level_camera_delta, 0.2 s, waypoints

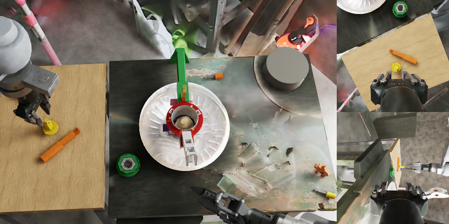R 63 888 227, -85 26 47, -22 -97 14, 53. L -296 885 412, 0 100 2, -36 1 -93, 31. Camera 959, 0 90 44, 100 0 0

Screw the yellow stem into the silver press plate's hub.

R500500500500500500501 L500501502498504501499
